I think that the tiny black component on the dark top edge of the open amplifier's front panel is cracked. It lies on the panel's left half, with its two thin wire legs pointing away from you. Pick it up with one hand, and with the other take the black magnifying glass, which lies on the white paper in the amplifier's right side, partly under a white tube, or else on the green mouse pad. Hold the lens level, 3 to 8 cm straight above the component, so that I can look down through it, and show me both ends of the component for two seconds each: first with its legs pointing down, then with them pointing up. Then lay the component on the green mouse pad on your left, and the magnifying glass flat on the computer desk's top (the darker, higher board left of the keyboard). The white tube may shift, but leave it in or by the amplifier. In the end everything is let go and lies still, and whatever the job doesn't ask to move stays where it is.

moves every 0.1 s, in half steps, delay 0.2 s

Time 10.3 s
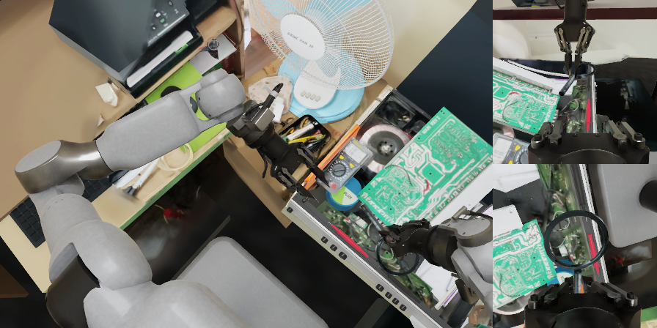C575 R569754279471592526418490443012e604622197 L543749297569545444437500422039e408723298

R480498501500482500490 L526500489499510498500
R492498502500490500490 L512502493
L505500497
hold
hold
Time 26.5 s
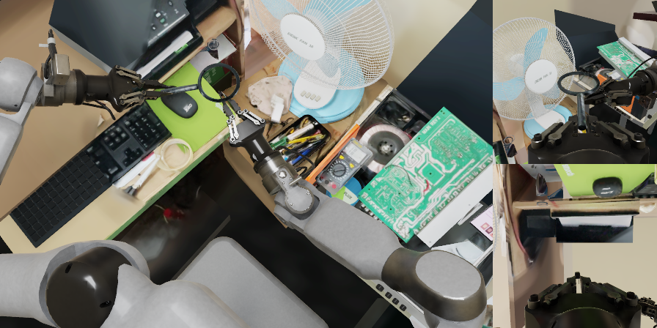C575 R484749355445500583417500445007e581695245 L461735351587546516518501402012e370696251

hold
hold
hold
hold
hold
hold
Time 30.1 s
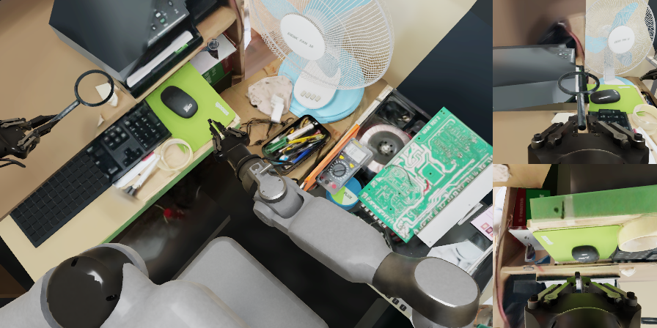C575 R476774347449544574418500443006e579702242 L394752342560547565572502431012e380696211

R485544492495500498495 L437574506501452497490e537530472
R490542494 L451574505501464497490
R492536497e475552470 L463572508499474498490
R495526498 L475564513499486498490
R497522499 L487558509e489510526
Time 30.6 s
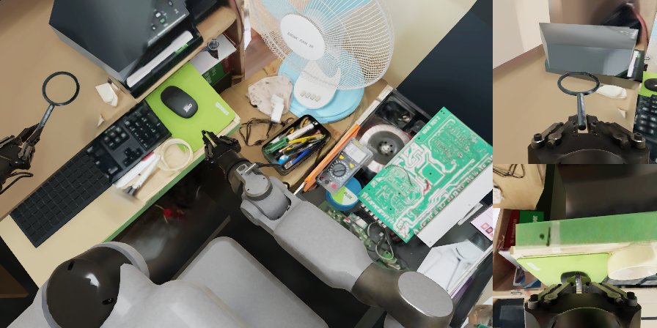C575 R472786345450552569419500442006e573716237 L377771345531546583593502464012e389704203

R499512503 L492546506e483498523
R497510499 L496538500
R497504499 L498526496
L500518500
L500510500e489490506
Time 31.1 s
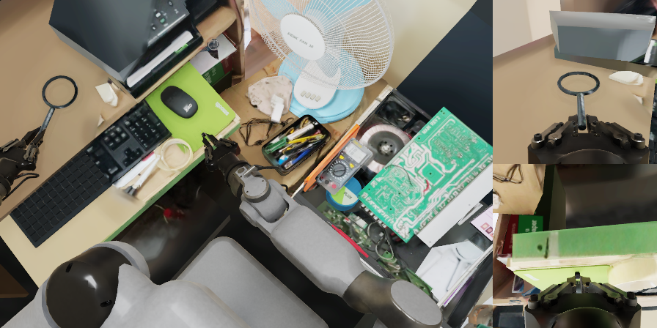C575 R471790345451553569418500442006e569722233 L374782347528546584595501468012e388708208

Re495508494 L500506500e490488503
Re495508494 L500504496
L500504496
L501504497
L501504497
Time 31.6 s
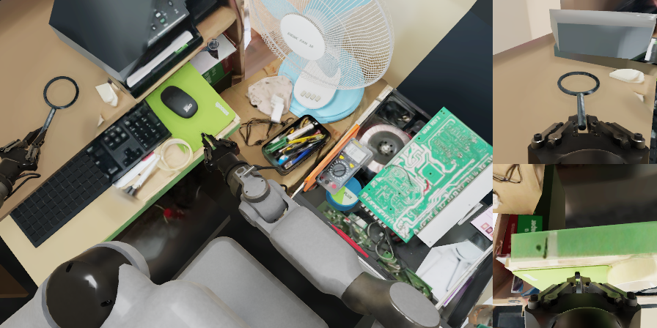C575 R471790344450552569418499442006e569723232 L374783347528546584595501468012e387707208

hold
hold
hold
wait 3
R500500500500500500517 L500500500500500500519
R500500500500500500517 L500500500500500500519
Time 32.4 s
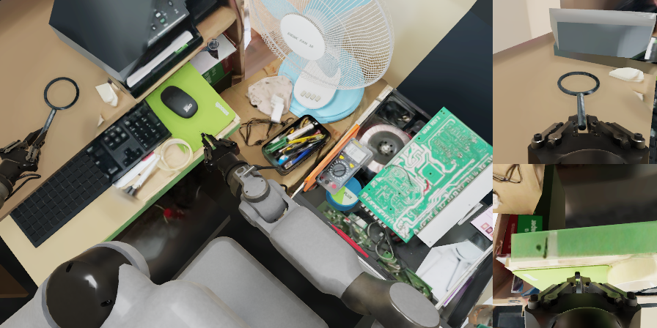C575 R471790345451552569418499442006e569723232 L374783347528546584595501468012e387707208

R500500500500500500513 L500500500500500500516
L500500500500500500505
hold
hold
hold
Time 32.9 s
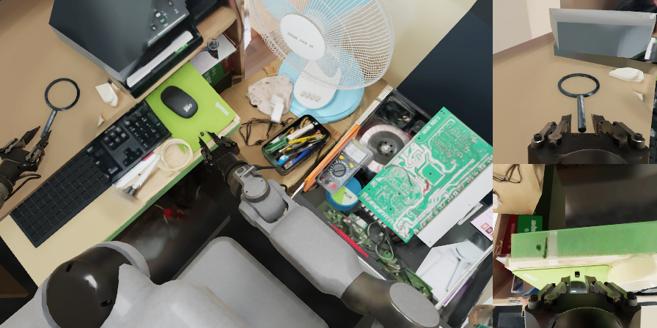C575 R471790345450552569418499442022e569723232 L374783347528546584595501468030e387707208

R504484495 L498486496
R507466492 L496472493
R512444489 L495454487
R511432487 L497446486e486450478
R509438486 L496442484e483442477
R505446488 L498444483
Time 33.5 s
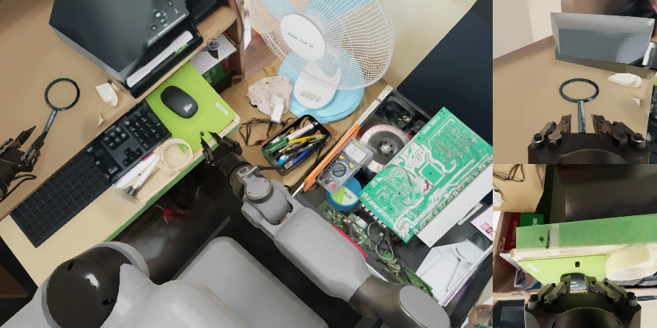C575 R473783342451553569418499442022e573721231 L373777345528546584595500469030e387703206

R503470494 L500452487
R502486499 L499460489
L502478495e490470494
L502490499e489478501
L504500500
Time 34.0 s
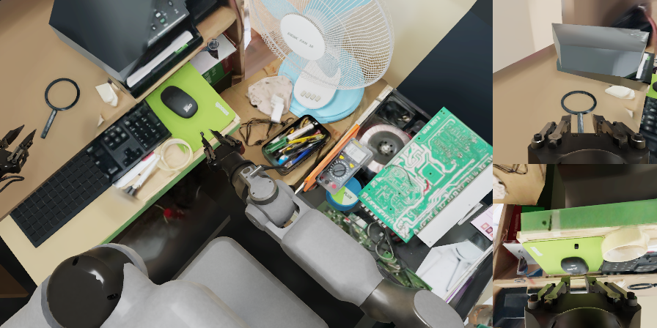C575 R474775341450552569419499442022e577719229 L372766342528546584595501469030e385694201

L503498501
hold
hold
hold
hold
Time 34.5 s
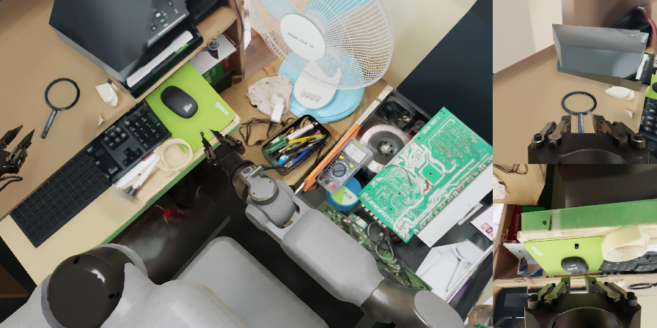C575 R474775341450552569418499442022e577719229 L372766341528546584595501468030e384691201

hold
hold
hold
hold
hold
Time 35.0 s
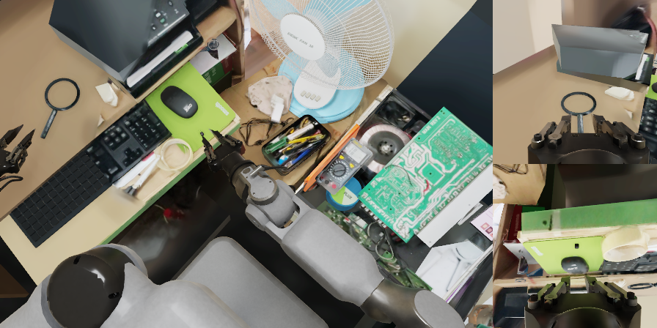C575 R474775341450552569418499442022e577719229 L373766341528546584595501468030e384691201

hold
hold
hold
hold
hold
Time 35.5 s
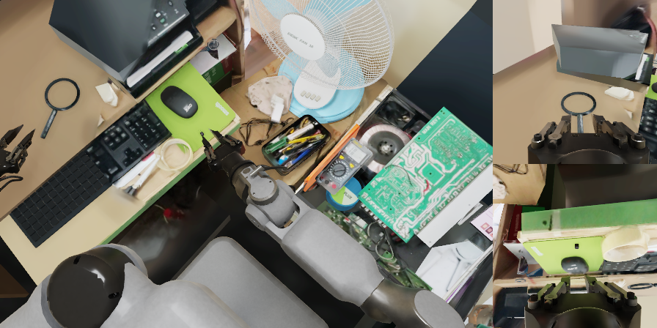C575 R474775341450552569418499442022e577719229 L373766341528546584595501468030e384691201

done
